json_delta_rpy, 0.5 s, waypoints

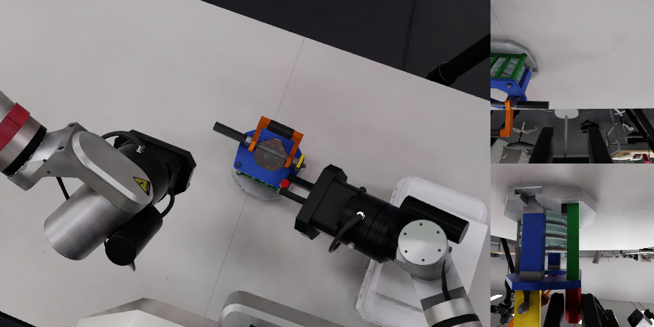R 293 -15 120, 17 88 -45, -98 18 0, 15. L 273 186 198, 46 -3 -89, 3 100 -2, 30. Camera 165 19 1067, 15 5 -99, 33 -94 0

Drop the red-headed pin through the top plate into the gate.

{"right": {"position": {"x": 0.4, "y": -0.4, "z": -1.5}, "rotation": {"roll": -0.2, "pitch": 0.3, "yaw": -0.7}, "grip": 0.30}, "left": {"rotation": {"roll": 0.5, "pitch": -0.3, "yaw": -0.1}}}
